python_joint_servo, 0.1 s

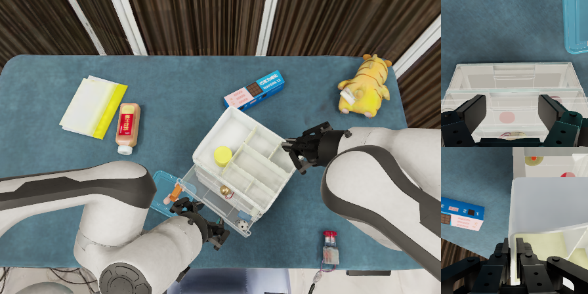R joints 45 -33 -43 -162 27 158 56, 432 -153 242, 34 54 -77, -84 54 1, 5. L joints 100 39 -118 -173 101 155 59, 279 21 146, 42 -27 -86, 56 83 1, 51. Camera 192 -17 845, 35 3 -94, 7 -100 -1
right.servo_j([0.779, -0.572, -0.747, -2.821, 0.480, 2.754, 0.982])
right.gripper.move(0.005)
left.servo_j([1.750, 0.676, -2.068, -3.014, 1.759, 2.710, 1.032])
left.gripper.move(0.051)

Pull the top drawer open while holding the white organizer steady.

right.servo_j([0.774, -0.569, -0.742, -2.826, 0.483, 2.773, 0.987])
right.gripper.move(0.000)
left.servo_j([1.756, 0.679, -2.070, -3.013, 1.764, 2.713, 1.015])
